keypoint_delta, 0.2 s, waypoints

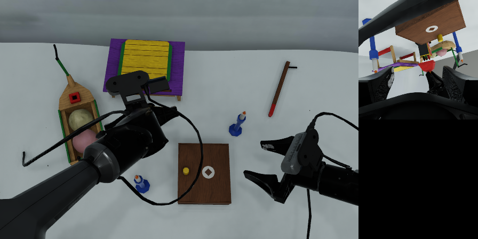R 167 636 154, -77 52 37, -53 -19 -82, 75. L -83 638 255, -13 87 48, -96 1 -27, 13. Camera 791, 0 93 36, 100 0 0

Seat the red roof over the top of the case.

R500500500502501504498499496 L500504500513501504487501496
